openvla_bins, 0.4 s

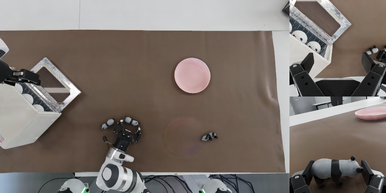R -65 125 846, 39 -87 30, 89 43 11, 81. L -420 -47 563, 2 20 98, 100 0 -2, 88. Camera 879, 0 -11 -99

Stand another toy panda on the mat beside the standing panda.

128 128 128 128 128 128 255 128 128 128 128 128 128 255
